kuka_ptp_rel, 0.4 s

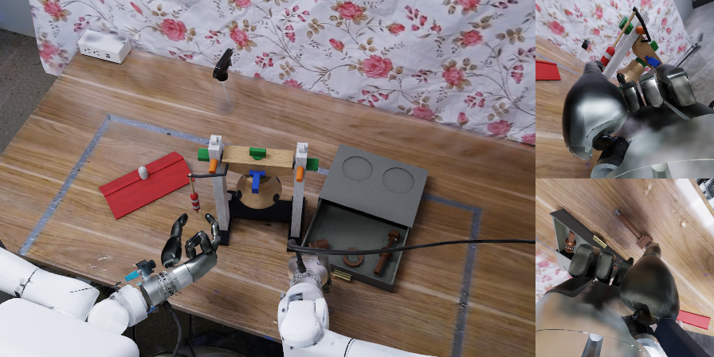R joints 14 -69 -117 -144 -17 -66 9, 434 -163 55, -1 9 -100, -100 2 1, 43, tips -2 -145 241, -1 -199 242, 9 -149 145, 31 -152 138, 49 -153 126. L joints 4 61 113 -137 157 -11 -58, 452 79 202, 92 35 17, 36 -93 0, 37, tips -35 148 227, -33 195 225, -17 159 128, 3 162 122, 21 171 111. Camera -113 -283 1311, 53 19 -83, 33 -94 0

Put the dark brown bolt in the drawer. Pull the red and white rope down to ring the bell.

R: PTP_REL {A1 -4.39, A2 2.61, A3 1.05, A4 3.78, A5 0.77, A6 -0.67, A7 -4.21}
R: GRIP(46.8)
R: SET_index({index_x -0.3, index_y -1.0, index_z 0.1})
L: PTP_REL {A1 -2.40, A2 1.80, A3 -1.52, A4 2.02, A5 -2.36, A6 2.87, A7 3.88}
L: GRIP(40.2)
